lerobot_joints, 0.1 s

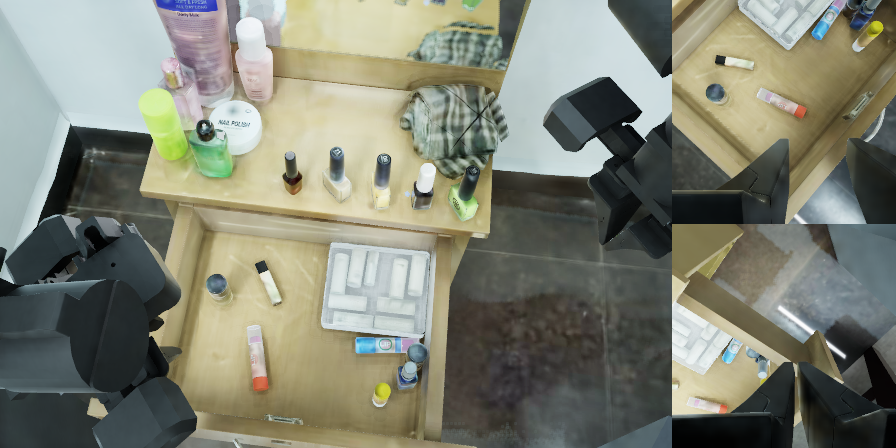R joints -31 82 75 -83 -7 81, 187 -244 170, -7 10 -99, -77 -64 -1, 2. L joints -21 74 56 -50 -17 -37, 63 99 141, 31 -35 -88, -74 -68 1, 25. Camera -75 -60 684, 43 6 -90, 14 -99 0
{"right_j1.pos": -30.7, "right_j2.pos": 81.8, "right_j3.pos": 74.7, "right_j4.pos": -83.3, "right_j5.pos": -7.1, "right_j6.pos": 80.9, "right_grip.pos": 2, "left_j1.pos": -21.3, "left_j2.pos": 73.6, "left_j3.pos": 56.2, "left_j4.pos": -50.1, "left_j5.pos": -17.3, "left_j6.pos": -36.7, "left_grip.pos": 29}

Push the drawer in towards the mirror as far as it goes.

{"right_j1.pos": -30.7, "right_j2.pos": 81.8, "right_j3.pos": 74.7, "right_j4.pos": -83.3, "right_j5.pos": -7.1, "right_j6.pos": 80.9, "right_grip.pos": 4, "left_j1.pos": -22.7, "left_j2.pos": 78.2, "left_j3.pos": 55.3, "left_j4.pos": -48.2, "left_j5.pos": -16.7, "left_j6.pos": -45.2, "left_grip.pos": 29}
